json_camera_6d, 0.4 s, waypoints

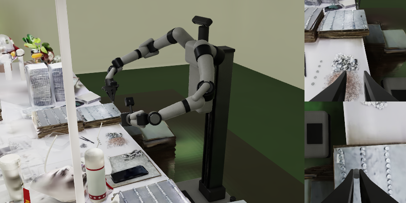R -247 -8 2071, 17 98 -10, -94 13 -33, 8. L -135 88 1753, -33 0 95, 94 -11 32, 23. Camera 845, 0 -94 -34
{"right": {"position": [-0.247, -0.008, 2.071], "rotation": [0.306, -0.154, -0.940, -0.936, 0.131, -0.327], "gripper": 0.008}, "left": {"position": [-0.135, 0.088, 1.753], "rotation": [-0.105, -0.994, -0.038, 0.940, -0.112, 0.323], "gripper": 0.023}}

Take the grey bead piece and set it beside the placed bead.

{"right": {"position": [-0.265, -0.019, 2.174], "rotation": [0.350, 0.292, -0.890, -0.937, 0.126, -0.327], "gripper": 0.005}, "left": {"position": [-0.122, 0.088, 1.740], "rotation": [-0.137, -0.989, 0.055, 0.938, -0.111, 0.327], "gripper": 0.024}}
